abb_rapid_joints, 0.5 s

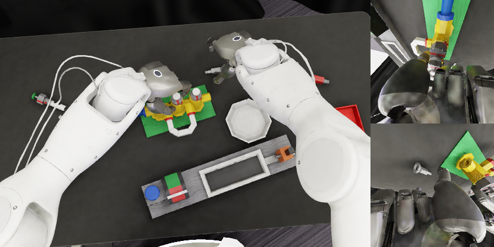R joints 90 -7 -62 37 -43 -6 4, 629 -121 46, 0 15 -99, -100 3 0, 79, tips -59 -53 202, -58 -145 199, -28 -76 99, -8 -78 92, 10 -84 81. L joints 64 -19 15 59 -128 20 18, 523 3 81, -10 -15 -98, 81 -59 1, 30, tips -44 81 199, -43 121 200, -19 77 101, 2 79 94, 19 86 84. Camera 241 7 956, 25 -2 -97, -10 -100 0
T_ROB_R: MoveAbsJ [89.6,-7.3,-62.0,37.2,-43.1,-5.5,4.2], vmax, fine, tool0;
T_ROB_R: g_MoveTo 79.5;
T_ROB_R: Set_thumb [-59.2,-52.6,202.2];
T_ROB_R: Set_index [-58.1,-144.9,199.3];
T_ROB_R: Set_middle [-27.8,-76.2,99.2];
T_ROB_R: Set_ring [-7.8,-78.0,92.4];
T_ROB_R: Set_little [10.2,-84.1,81.3];
T_ROB_L: MoveAbsJ [64.3,-19.2,14.6,59.5,-128.3,19.6,18.0], vmax, fine, tool0;
T_ROB_L: g_MoveTo 29.7;
T_ROB_L: Set_thumb [-43.8,80.7,198.9];
T_ROB_L: Set_index [-43.1,121.0,200.0];
T_ROB_L: Set_middle [-18.6,77.5,101.1];
T_ROB_L: Set_ring [1.5,79.4,94.4];
T_ROB_L: Set_little [19.5,85.8,83.7];

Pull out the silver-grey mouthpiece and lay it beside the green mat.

T_ROB_R: g_MoveTo 82.2;
T_ROB_R: Set_thumb [-58.9,-53.4,202.3];
T_ROB_L: MoveAbsJ [65.6,-20.5,15.2,62.6,-127.1,22.0,16.9], vmax, fine, tool0;
T_ROB_L: g_MoveTo 0.0;
T_ROB_L: Set_thumb [-43.8,80.6,198.9];
